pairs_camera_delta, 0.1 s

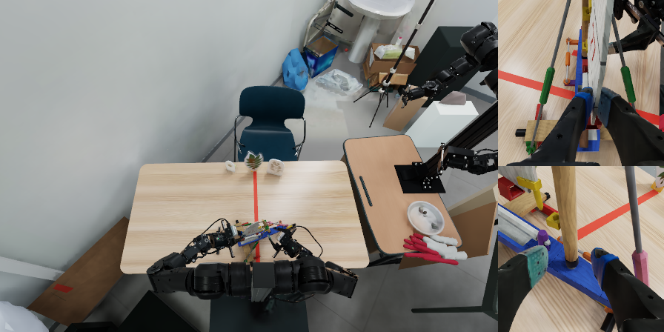R 106 313 1238, -68 -40 61, 64 -73 23, 37. L -22 309 1168, 86 -5 51, 33 82 -46, 3. Camera 1329, 1 -50 -87

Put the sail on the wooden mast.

R: position x=-3 y=-8 z=-3 rotation rx=+1.3 ry=-1.0 rz=+1.1 grip=+1 | L: grip=-3
